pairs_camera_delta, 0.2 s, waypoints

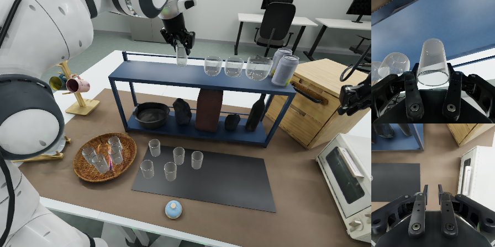R 476 -38 492, 1 54 84, 99 12 -9, 22. L -13 -303 690, 22 38 90, -86 -37 36, 51. Camera 700, 2 -73 -68

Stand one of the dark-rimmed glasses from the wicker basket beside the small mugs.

R: position x=+0 y=+0 z=+0 rotation rx=+0.1 ry=+0.1 rz=+0.1 grip=+1 | L: position x=+37 y=-10 z=+31 rotation rx=+1.3 ry=-0.1 rz=-1.8 grip=-41
